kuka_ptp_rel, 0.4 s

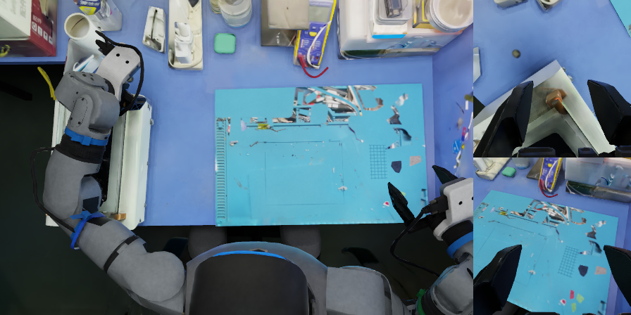R joints 21 -35 -69 -47 22 74 78, 162 -275 195, 76 33 -57, 35 -93 -7, 82. L joints -71 67 -48 13 -11 75 -73, 329 239 140, 24 -17 -96, -60 -80 0, 53. Camera 146 8 847, 8 4 -100, 0 -100 -4

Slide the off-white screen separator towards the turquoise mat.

L: PTP_REL {A1 -3.27, A2 -0.96, A3 -3.65, A4 4.64, A5 1.20, A6 -0.15, A7 -2.87}
L: GRIP(52.9)
